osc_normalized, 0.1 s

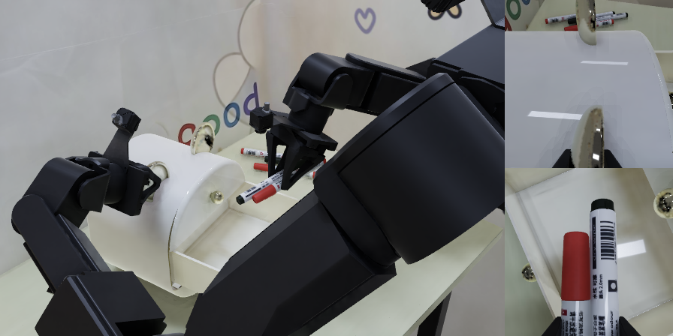R 339 -15 229, 9 45 -89, 98 -19 1, 29. L 467 140 240, 17 -85 -50, -98 -20 0, 17. Camera -187 604 814, 56 -59 -57, -73 -69 0

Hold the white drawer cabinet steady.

[-0.005, 0.008, -0.012, -0.029, 0.012, 0.019, 0.71, 0.000, 0.000, 0.000, 0.000, 0.000, 0.000, 0.87]
